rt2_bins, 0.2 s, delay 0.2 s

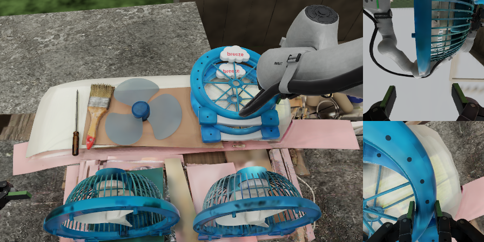R 650 -295 103, 9 4 -100, -43 -90 -7, 30. L 310 324 265, -6 -100 8, 100 -6 -2, 86. Camera 126 37 892, 51 -5 -86, -10 -99 0

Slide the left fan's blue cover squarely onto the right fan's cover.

0 128 128 134 128 128 128 73 128 128 128 128 128 128 0
